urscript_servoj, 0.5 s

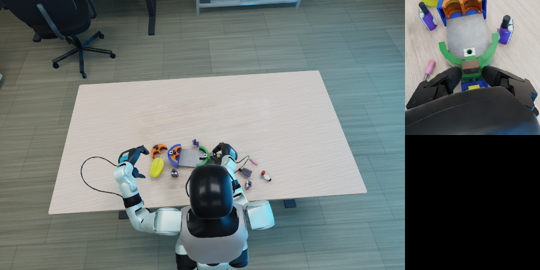R joints -32 8 11 3 -53 55 11, 328 -26 79, 15 70 -70, 95 -30 -9, 27, tips -11 64 126, -11 99 124, -47 42 56. L joints -19 41 33 -12 34 6 -61, 261 270 174, -4 -49 -87, 100 -8 0, 90, tips 18 26 125, 20 133 131, 46 40 54. Camera -112 27 1105, 47 -1 -88, -5 -100 -2
servoj([-0.5505, 0.1441, 0.1856, 0.0536, -0.9313, 0.9586, 0.1925]) # right
rq_move(184) # right
set_thumb([-0.011, 0.064, 0.126]) # right
set_index([-0.011, 0.099, 0.124]) # right
set_middle([-0.047, 0.042, 0.056]) # right
servoj([-0.3297, 0.7086, 0.5837, -0.2041, 0.5916, 0.1104, -1.0658]) # left
rq_move(11) # left
set_thumb([0.018, 0.026, 0.125]) # left
set_index([0.020, 0.133, 0.131]) # left
set_middle([0.046, 0.040, 0.054]) # left

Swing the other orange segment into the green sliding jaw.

servoj([-0.5435, 0.1205, 0.1932, 0.0063, -0.9382, 0.9730, 0.2374]) # right
rq_move(164) # right
set_middle([-0.047, 0.042, 0.055]) # right
servoj([-0.3455, 0.6832, 0.5628, -0.1774, 0.6198, 0.1405, -1.0251]) # left
set_thumb([0.018, 0.027, 0.125]) # left
set_index([0.020, 0.132, 0.131]) # left
